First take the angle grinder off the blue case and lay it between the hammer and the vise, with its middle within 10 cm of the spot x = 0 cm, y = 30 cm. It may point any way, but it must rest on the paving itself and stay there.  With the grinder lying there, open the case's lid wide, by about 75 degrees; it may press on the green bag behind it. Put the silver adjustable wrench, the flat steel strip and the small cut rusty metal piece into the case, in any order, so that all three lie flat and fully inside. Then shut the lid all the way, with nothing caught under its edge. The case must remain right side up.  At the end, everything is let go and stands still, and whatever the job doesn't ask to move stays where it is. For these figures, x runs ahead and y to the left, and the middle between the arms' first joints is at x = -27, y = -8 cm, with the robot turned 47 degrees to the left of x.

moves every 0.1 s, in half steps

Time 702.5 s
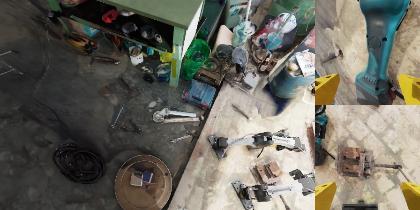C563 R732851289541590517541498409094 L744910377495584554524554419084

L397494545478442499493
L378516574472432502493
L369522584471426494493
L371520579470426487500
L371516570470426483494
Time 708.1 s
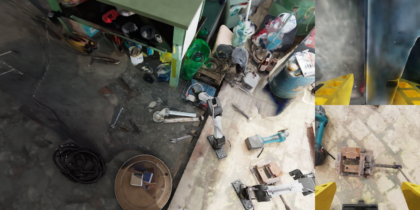C563 R732851289541590517541498409094 L595940476508598517541481589043

L501536484
L503534488496500500495
L505530491496500500495
L506524493
L506520493
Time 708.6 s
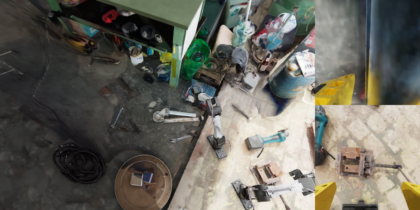C563 R732851289541590517541498409094 L595944476509598517541481589039

L502514495
L502510495
L502508495
L500508496
L500508496
L500506496
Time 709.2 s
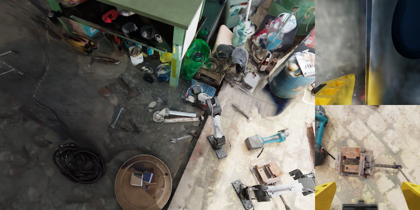C563 R732851289541590517541498409094 L595945476509598516541481589039

L500504496
L498504496
L498502496
L498502496
L498502496
L498502496
L498502496
L498502496
L498502496
L500502496
L500502496
L498502496500508500500
L498502496501514502500
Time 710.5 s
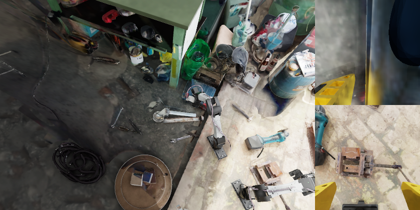C563 R732851289541590517541498409094 L595946476508598516542482589039

L501502497501514502500
L502502499501514502500
L501492502497516503500
L498482505494516505500
L496470511491516509500
L496462515491516509500
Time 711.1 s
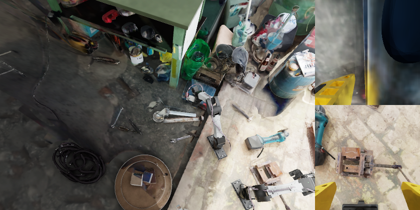C563 R732851289541590517541498409094 L595944475507599510544488589039

L495456518493514510500
L496454520493516510500
L496452520495516509500
L496452520496516511500
L496456520498518510500
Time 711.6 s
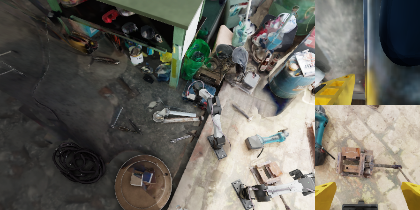C563 R732851289541590517541498409094 L595939475504600499544499590039

L498456519498518510500
L498460521499518507500
L499462522501520506500
L502470523504520505495
L503476525506520504495
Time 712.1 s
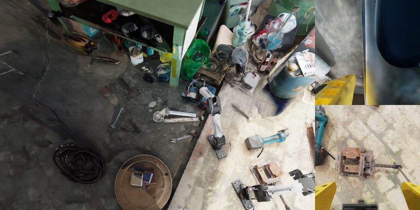C563 R732851289541590517541498409094 L596936476501600495544504590036

L502478523508522503493
L502478523508522503495
L502480523508522503493
L501480522510522502495
L501482522510524502494
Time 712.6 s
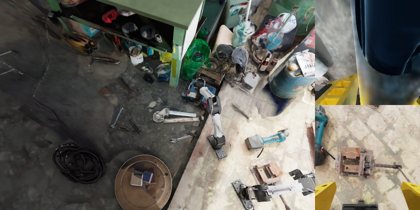C563 R732851289541590517541498409094 L596936477501600495544504590027

L502482519509524500500
L500480515507524501490
L500480513507524501490
L500478515507524501490
L500478513507524501495
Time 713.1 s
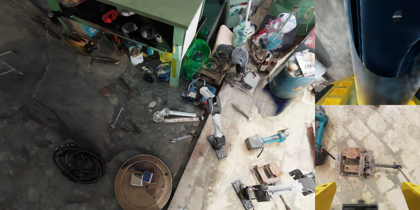C563 R732851289541590517541498409094 L596937477501600496544503590024

L500478513507524501495
L500478513507518501495
L501478511509512500505
L500478509509506500500
L502478508509500500500
L502476508507500501500
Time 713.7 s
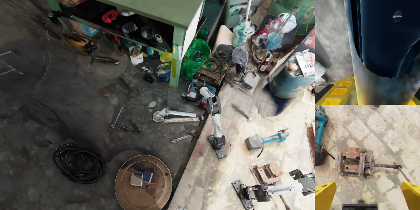C563 R732851289541590517541498409094 L596937477502600496544503590024

L502476508507502501500
L502474508507502501500
L502474508507502501500
L502474508507502501500
L502474508507502501500
L502474508507502501500
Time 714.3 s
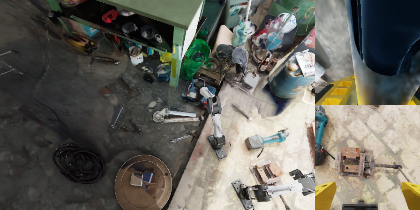C563 R732851289541590517541498409094 L596937477501600497544502590024

L502476508
L502476508
L501482506
L502486508
L501490506
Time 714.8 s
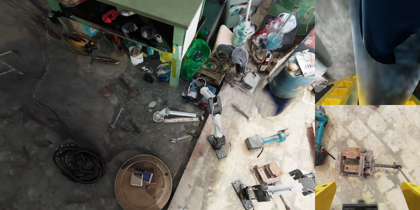C563 R732851289541590517541498409094 L596935477500600498544502590024

L500494504
L500494504
L500496504
L500496504
L500496504
L500496504
L500496504
L503496505
L503498505
L503498505
L502498504
L503494503512500492508
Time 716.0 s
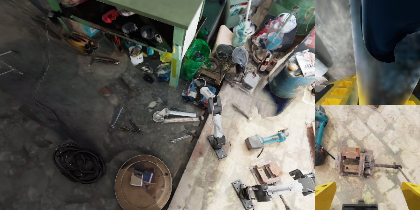C563 R732851289541590517541498409094 L596934477500600499545501589024

L505492502523500487500
L510492502531500481500
L512494501532498479500
L513500500531496477508
L514504498530494475500
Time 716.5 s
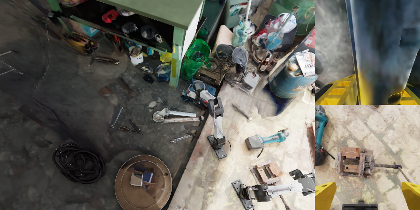C563 R732851289541590517541498409094 L596931479509597522547477585027

L514506498530494475500
L516506497531494472500
L515508495529492471500
L515508495527492468500
L517506499527492468500
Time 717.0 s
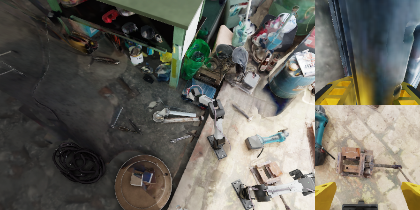C563 R732851289541590517541498409094 L597929481519587546545451575026

L518502501526492466500
L518498505526492466500
L518496511524492467500
L517492514523492468500
L518486516523490468500
